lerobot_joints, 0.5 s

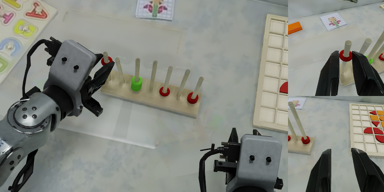R joints -15 -29 13 -33 43 43 -27, 318 -129 88, 90 12 -42, 13 -99 0, 25. L joints -32 33 -11 -12 -36 44 2, 382 109 89, 84 -34 -41, -39 -92 -2, 17. Camera 117 -24 711, 34 9 -94, 24 -97 0
{"right_j1.pos": -15.0, "right_j2.pos": -28.8, "right_j3.pos": 12.7, "right_j4.pos": -33.3, "right_j5.pos": 42.6, "right_j6.pos": 43.2, "right_j7.pos": -27.4, "right_grip.pos": 30, "left_j1.pos": -31.9, "left_j2.pos": 33.4, "left_j3.pos": -11.0, "left_j4.pos": -12.1, "left_j5.pos": -35.6, "left_j6.pos": 43.7, "left_j7.pos": 2.4, "left_grip.pos": 21}

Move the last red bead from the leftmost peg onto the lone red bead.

{"right_j1.pos": -15.0, "right_j2.pos": -28.8, "right_j3.pos": 12.7, "right_j4.pos": -33.3, "right_j5.pos": 42.6, "right_j6.pos": 43.2, "right_j7.pos": -27.4, "right_grip.pos": 30, "left_j1.pos": -40.1, "left_j2.pos": 28.4, "left_j3.pos": -5.9, "left_j4.pos": -22.1, "left_j5.pos": -44.6, "left_j6.pos": 63.2, "left_j7.pos": 17.2, "left_grip.pos": 13}
